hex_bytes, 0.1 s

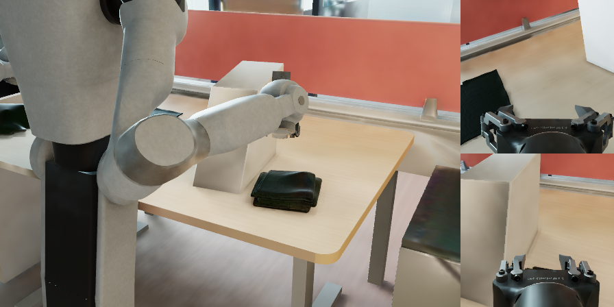R 119 425 1161, 9 53 84, 99 3 -12, 56. L -395 421 1462, 66 54 52, 53 16 -83, 102. Camera 594, 0 38 93, 100 1 0

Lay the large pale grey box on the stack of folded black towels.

82780185884D8357E19E585B86587C7D0827869000
